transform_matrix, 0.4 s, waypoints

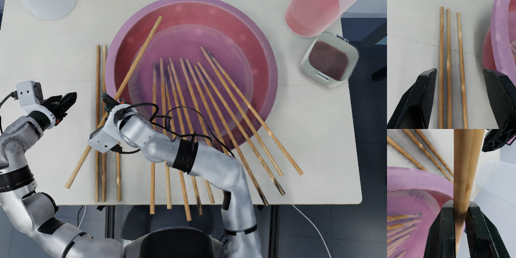R 349 159 220, 50 49 -72, 37 63 68, 9. L 390 287 164, 75 -26 -61, 3 -91 42, 46. Camera 155 4 859, 21 -7 -97, -1 -100 7
right matrix: -0.784 0.372 0.497 0.349 0.606 0.630 0.485 0.159 -0.133 0.682 -0.720 0.220; gripper: 0.009
left matrix: 0.665 0.027 0.746 0.390 0.328 -0.908 -0.259 0.287 0.671 0.417 -0.613 0.164; gripper: 0.046

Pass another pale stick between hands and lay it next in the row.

right matrix: -0.836 -0.013 0.549 0.321 0.398 0.675 0.621 0.199 -0.378 0.738 -0.559 0.201; gripper: 0.000
left matrix: 0.700 -0.129 0.703 0.374 0.449 -0.685 -0.573 0.236 0.555 0.717 -0.422 0.227
